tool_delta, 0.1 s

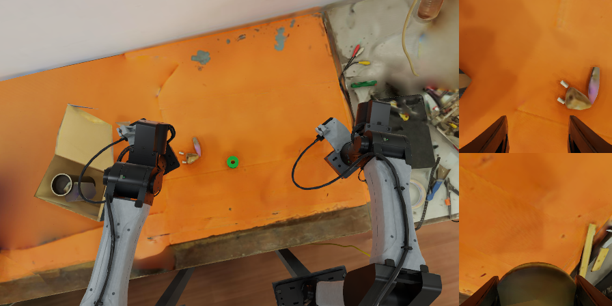R 278 788 94, 4 100 5, 76 -6 65, 53. L -193 738 89, -15 95 29, 89 0 46, 44. Camera 890, -2 99 13, 100 2 0

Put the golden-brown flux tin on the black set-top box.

R478533504501500497459 L489531526496489511501
